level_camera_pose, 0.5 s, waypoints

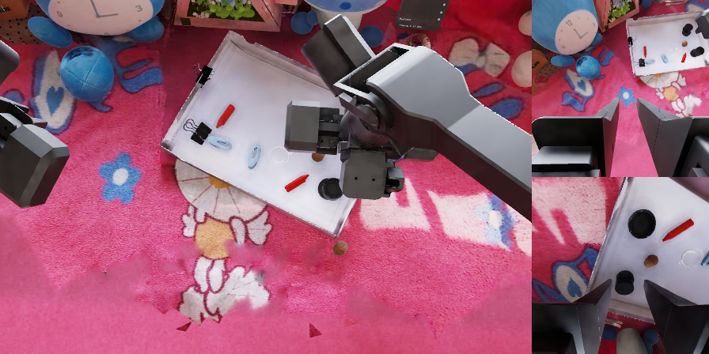R 117 634 212, -1 99 15, -100 -2 7, 37. L -238 455 174, 25 90 35, 81 1 -59, 21. Camera 698, 0 97 24, 100 0 0
R529659303499599515400498507037 L440614293525590535581501441021

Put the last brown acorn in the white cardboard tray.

R529658302500599517400499506037 L440614294524590535582500442022
